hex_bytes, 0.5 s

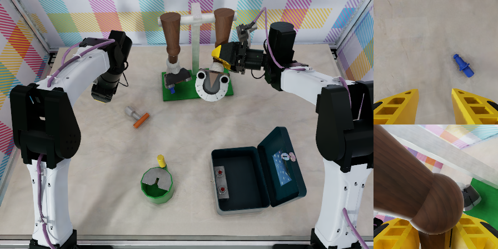R 76 525 528, -95 13 28, 24 89 39, 29. L -294 635 491, -48 85 21, 17 -15 97, 38. Camera 701, -2 87 49, 100 2 0

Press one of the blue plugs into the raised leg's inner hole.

800800800800800800FFF8DD9148508034A45119AF
